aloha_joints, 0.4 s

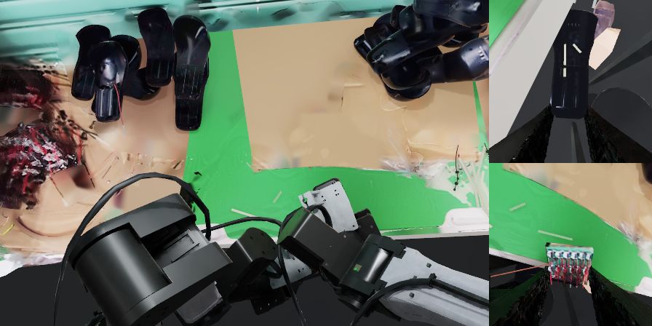R joints 57 77 30 -25 26 27, 193 -67 30, 52 0 -85, 37 -90 23, 54. L joints -50 106 6 47 9 14, 141 15 -63, 25 -57 -78, -92 -40 -1, 44. Camera -5 4 850, 35 10 -93, 4 -100 -9
[-0.867, 1.851, 0.108, 0.826, 0.161, 0.243, 0.46, 1.003, 1.347, 0.527, -0.430, 0.448, 0.478, 0.58]

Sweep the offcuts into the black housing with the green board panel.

[-0.808, 1.820, 0.081, 0.800, 0.213, 0.288, 0.00, 0.895, 1.434, 0.720, -0.591, 0.371, 0.404, 0.15]
